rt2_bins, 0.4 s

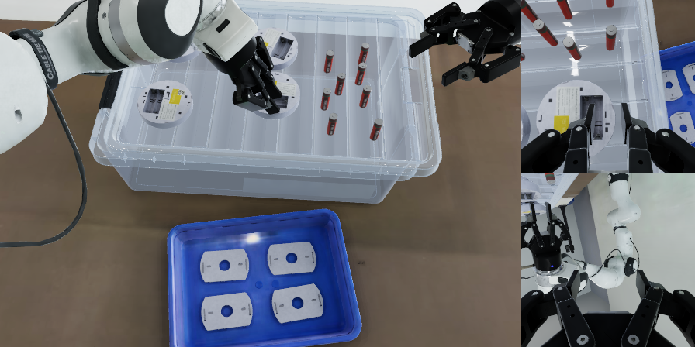R 499 -187 378, -53 83 -16, -84 -51 17, 70. L 523 35 249, -5 -49 -87, -100 9 1, 31. Camera 1 13 910, 50 4 -87, 7 -100 -1

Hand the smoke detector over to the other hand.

0 128 128 128 128 128 128 51 128 128 128 128 128 128 165
